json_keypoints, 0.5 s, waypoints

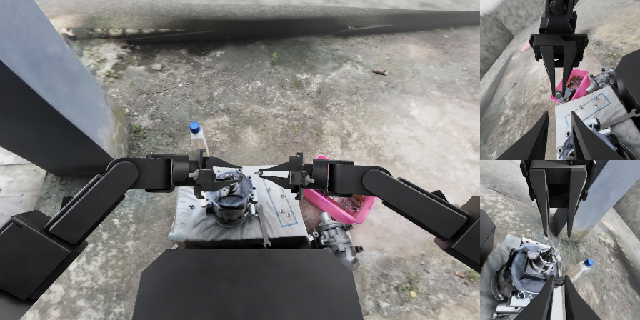R 442 -36 477, 21 93 -30, 87 -4 49, 12. L 430 29 498, 13 -94 -30, -87 3 -49, 25. Base. Camera 217 25 934, 50 -1 -87, 0 -100 1
{"right": {"points": [416.0, -148.2, 512.2, 427.9, -35.7, 469.0, 455.4, -37.1, 484.4]}, "left": {"points": [414.5, 142.6, 533.6, 411.0, 30.0, 486.5, 450.0, 28.5, 508.6]}, "base": [0.0, 0.0, 0.000]}

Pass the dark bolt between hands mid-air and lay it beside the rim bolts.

{"right": {"points": [415.5, -147.6, 512.9, 432.4, -35.5, 472.5, 449.8, -36.3, 482.3]}, "left": {"points": [420.0, 104.4, 525.1, 415.7, -8.1, 477.9, 454.6, -10.0, 499.9]}}
